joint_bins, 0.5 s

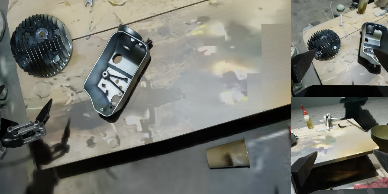R joints -101 72 30 127 20 -15 4, 416 -208 372, 93 14 -33, 11 -99 -9, 101. L joints 75 -32 -31 -111 -57 36 -3, 534 335 388, 78 -20 -60, -26 -97 -1, 101. Camera 449 -1 1067, 11 15 -98, 2 -99 -15

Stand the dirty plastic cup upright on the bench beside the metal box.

133 139 125 117 164 103 143 255 128 128 128 128 128 128 128 255
